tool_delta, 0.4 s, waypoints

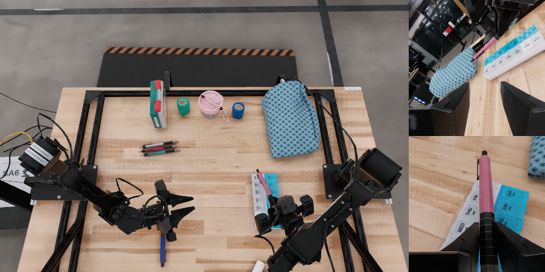R 203 949 219, -28 63 72, 93 0 36, 13. L -54 898 200, 94 15 31, 13 68 -72, 26. Camera 1044, -1 90 43, 100 1 0

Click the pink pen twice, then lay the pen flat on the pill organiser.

R500500500500500500487 L496574516478475460501
